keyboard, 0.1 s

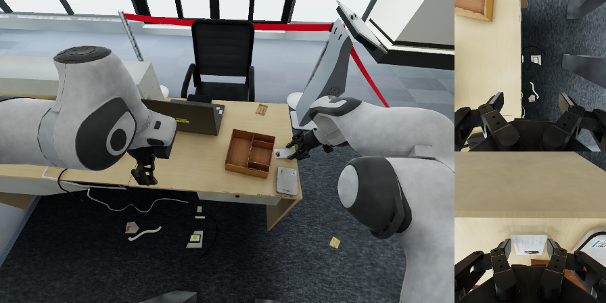R 298 718 480, -54 84 4, -7 0 -100, 56. L -199 461 253, 0 100 0, -8 0 -100, 85. Camera 744, 0 83 56, 100 0 0

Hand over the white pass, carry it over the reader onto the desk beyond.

R> z15
